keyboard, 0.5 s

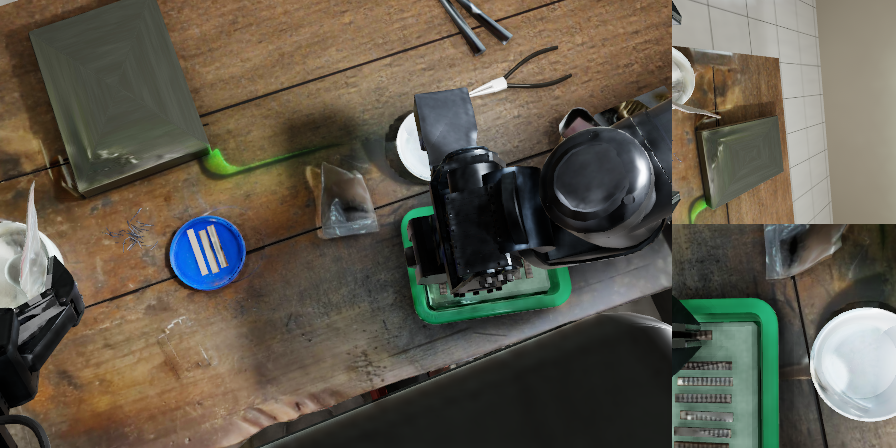R 106 801 156, -1 100 0, 99 1 14, 5. L -276 629 118, -20 58 79, 97 3 23, 107. Camera 853, 0 97 24, 100 0 0

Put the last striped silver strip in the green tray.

R> d4 f11 w3 q1 z11
